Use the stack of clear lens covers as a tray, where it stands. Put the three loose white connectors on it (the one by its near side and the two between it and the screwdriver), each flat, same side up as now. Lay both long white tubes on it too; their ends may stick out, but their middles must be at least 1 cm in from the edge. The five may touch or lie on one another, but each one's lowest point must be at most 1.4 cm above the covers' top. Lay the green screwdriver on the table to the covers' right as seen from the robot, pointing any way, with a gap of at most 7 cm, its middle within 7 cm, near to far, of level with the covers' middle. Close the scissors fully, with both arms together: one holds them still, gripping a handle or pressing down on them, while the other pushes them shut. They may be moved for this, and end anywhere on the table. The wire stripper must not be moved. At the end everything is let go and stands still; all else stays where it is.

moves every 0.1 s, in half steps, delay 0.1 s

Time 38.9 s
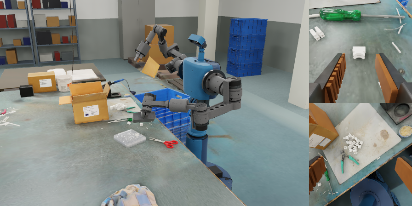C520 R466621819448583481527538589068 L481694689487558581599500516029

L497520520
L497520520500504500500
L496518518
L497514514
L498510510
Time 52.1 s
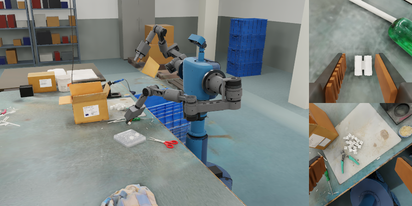C520 R466621819448583481527538589068 L457702703456583535562500578028

L500500500500500500472
L500500500500500500485
L500500500500500500485
L500500500500500500485
L500454500
L500408500
L498438499
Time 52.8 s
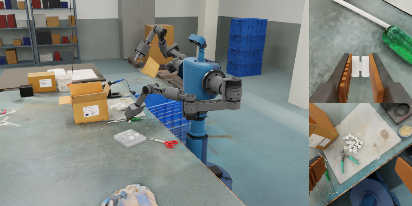C520 R466621819448583481527538589068 L457696704456583535562500578016

L498484499
hold
hold
L495500483
L483502441
L472504390497498497490
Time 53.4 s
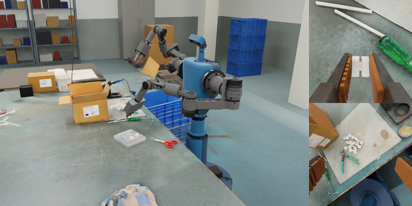C520 R466621819448583481527538589068 L456691701456582536563500578016

L466502352
L468496335
L476494332
L487492348504498501490
L493490378
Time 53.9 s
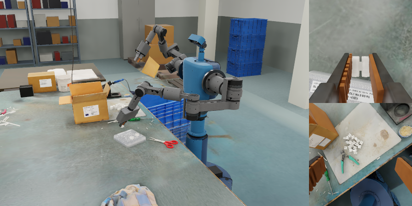C520 R466621819448583481527538589068 L449690659457583535563500578016

L497492425
L499496474
hold
hold
hold
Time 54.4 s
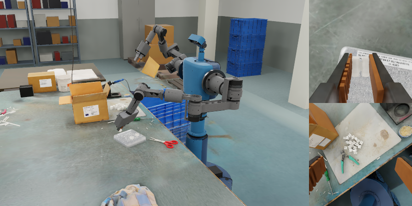C520 R466621819448583481527538589068 L448689649456583535562500579016

hold
L502508501
L502514501
L500516500
L499514497
L500512500
L500512500
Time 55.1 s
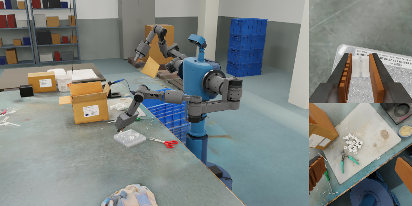C520 R466621819448583481527538589068 L449692649456583535562500578016

L500512500
L500510500
L500506500502500501514
L500502500501500503513
L500500500500500500505
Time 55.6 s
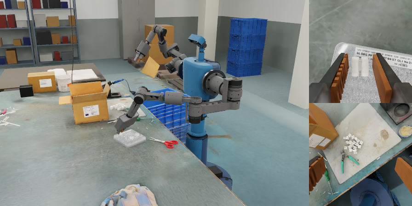C520 R466621819448583481527538589068 L448694649456582536562500578026

hold
hold
hold
L500458500
L500416500
